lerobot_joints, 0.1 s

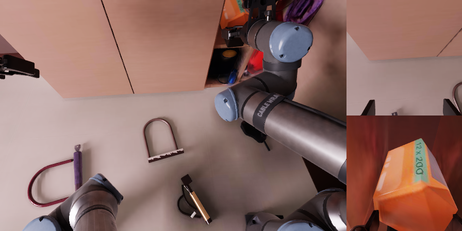R joints -61 -93 -118 -1 70 6, 655 -229 338, 86 7 -50, 14 -99 9, 87. L joints -44 -53 -111 -86 69 41, 373 384 408, 47 -2 -88, 1 -100 3, 88. Camera 72 -8 754, 48 2 -88, 1 -100 -1
{"right_j1.pos": -61.3, "right_j2.pos": -92.9, "right_j3.pos": -118.2, "right_j4.pos": -1.3, "right_j5.pos": 69.8, "right_j6.pos": 6.2, "right_grip.pos": 99, "left_j1.pos": -44.4, "left_j2.pos": -52.7, "left_j3.pos": -111.4, "left_j4.pos": -86.1, "left_j5.pos": 69.4, "left_j6.pos": 40.6, "left_grip.pos": 100}

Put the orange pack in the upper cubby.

{"right_j1.pos": -60.3, "right_j2.pos": -91.6, "right_j3.pos": -121.3, "right_j4.pos": 0.2, "right_j5.pos": 69.0, "right_j6.pos": 2.7, "right_grip.pos": 100, "left_j1.pos": -44.4, "left_j2.pos": -52.7, "left_j3.pos": -111.4, "left_j4.pos": -86.1, "left_j5.pos": 69.4, "left_j6.pos": 40.6, "left_grip.pos": 100}
